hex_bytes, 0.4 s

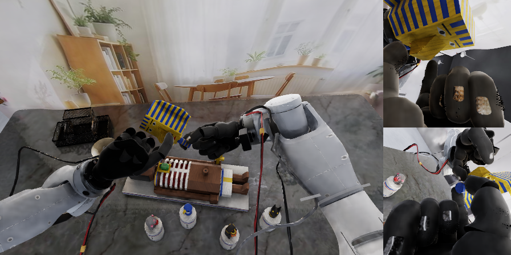R -23 430 334, -86 -44 -27, 47 -88 -5, 11, tips -6 -140 212, 3 -149 191, -6 -114 116, 1 -118 100, 4 -112 83. L -72 405 315, 74 34 58, 46 -89 -5, 38, tips -22 144 198, -11 185 191, -14 134 98, -5 130 90, 3 129 80. Camera 711, -1 75 66, 100 2 0

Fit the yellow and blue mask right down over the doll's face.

800800800800800800FFF80080080080080080080080080080080080080080080081D7F885C7F98047FAFFF87D8767C785F7637BD800800800800800800800800800
